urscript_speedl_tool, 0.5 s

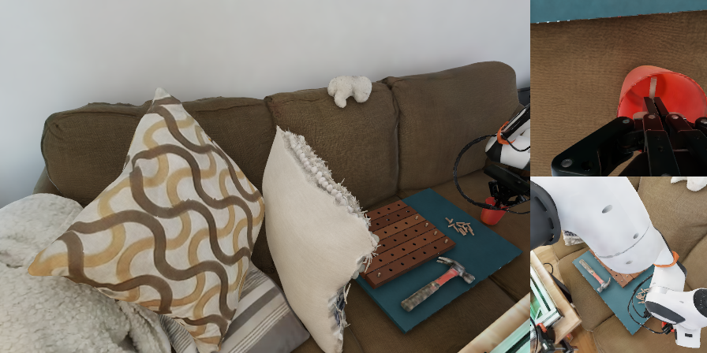R 906 794 916, 0 100 -2, -43 2 90, 4. Camera 880, 3 60 80, 100 -5 0

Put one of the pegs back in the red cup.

speedl(in_tool([0.000, 0.000, 0.020, 0.00, 0.00, 0.00]), a=5)
rq_move(254)
